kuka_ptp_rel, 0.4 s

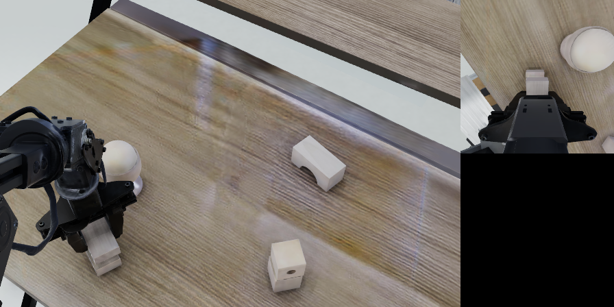R joints 32 -2 45 2 46 -34, 193 122 46, 0 1 -100, 89 -45 0, 29. Camera 20 -168 593, 50 33 -80, 56 -83 0

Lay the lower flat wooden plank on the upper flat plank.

PTP_REL {A1 -0.62, A2 0.88, A3 0.03, A4 0.52, A5 -0.93, A6 -0.14}
GRIP(0.0)
